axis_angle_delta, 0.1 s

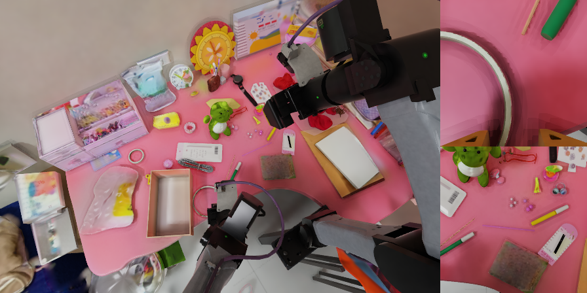R 273 -265 302, 46 0 -89, -1 -100 -1, 93. L 199 -56 19, 49 -21 -84, -45 -89 -4, 22. Camera 115 10 702, 34 -21 -92, -52 -85 0

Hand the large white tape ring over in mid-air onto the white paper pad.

left position: 1.5 -0.9 0.2; rotation: -0.80 -0.43 0.42 2.8; gripper: 2.2
